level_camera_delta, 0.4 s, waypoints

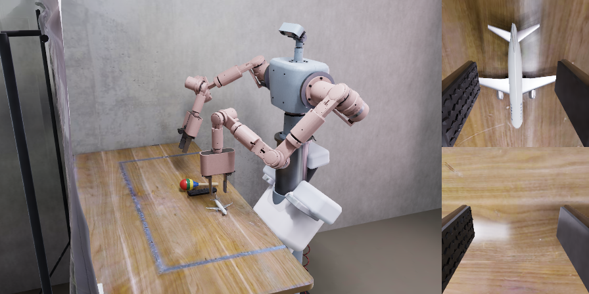R -192 731 1987, -34 93 -12, -33 0 94, 62. L -13 797 1631, 1 100 0, 94 -1 33, 56. Camera 873, 0 34 94, 100 0 0

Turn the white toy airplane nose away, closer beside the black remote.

R500500500500500500501 L500503499500500500497
